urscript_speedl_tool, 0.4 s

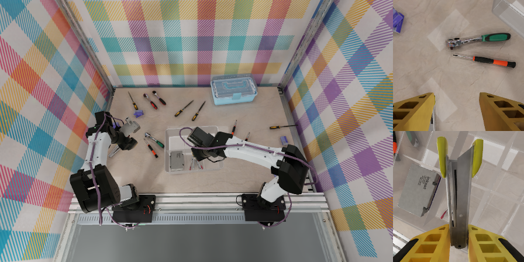R 5 814 363, -29 91 29, 87 13 47, 16. L -332 820 441, 22 89 40, 74 11 -66, 50. Camera 950, 0 86 51, 100 1 0

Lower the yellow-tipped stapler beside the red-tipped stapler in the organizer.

speedl(in_tool([-0.020, -0.066, 0.065, -0.07, -0.38, 0.50]), a=5) # right
rq_move(250) # right
speedl(in_tool([-0.144, -0.146, 0.031, 0.20, -0.61, -0.41]), a=5) # left
rq_move(111) # left
